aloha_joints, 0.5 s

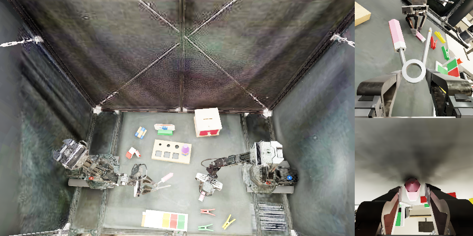R joints -5 12 47 73 41 -133, -102 -140 17, -61 26 -75, -40 -92 1, 35. L joints -28 -2 73 -29 -51 -26, -88 139 91, -8 -92 -39, -83 -15 54, 38. Camera -231 -4 1239, 44 2 -90, 3 -100 -1
[-0.492, -0.038, 1.280, -0.501, -0.892, -0.457, 0.71, -0.084, 0.216, 0.818, 1.268, 0.716, -2.327, 0.67]

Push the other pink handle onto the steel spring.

[-0.492, -0.038, 1.280, -0.501, -0.892, -0.457, 0.00, -0.081, 0.226, 0.822, 1.293, 0.707, -2.354, 0.69]
